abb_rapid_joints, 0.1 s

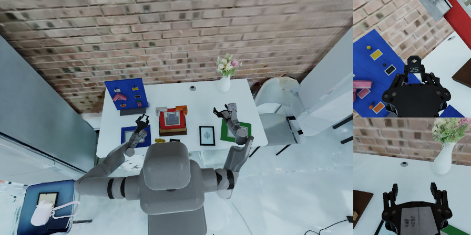R joints -5 14 32 -124 3 49 44, 465 -343 220, 94 21 -28, 22 -98 1, 70. L joints -17 53 60 -94 -3 -24 36, 489 156 131, 86 -46 22, -25 -77 -59, 25. Camera -121 -28 1220, 47 -2 -88, -7 -100 -1
T_ROB_R: MoveAbsJ [-4.6,13.8,31.9,-124.3,3.0,48.9,44.1], vmax, fine, tool0;
T_ROB_R: g_MoveTo 69.8;
T_ROB_L: MoveAbsJ [-17.2,52.7,60.4,-93.9,-2.8,-24.1,35.5], vmax, fine, tool0;
T_ROB_L: g_MoveTo 25.4;

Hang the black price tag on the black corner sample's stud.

T_ROB_L: MoveAbsJ [-20.0,54.7,61.3,-89.8,9.0,-30.5,34.7], vmax, fine, tool0;
T_ROB_L: g_MoveTo 0.0;
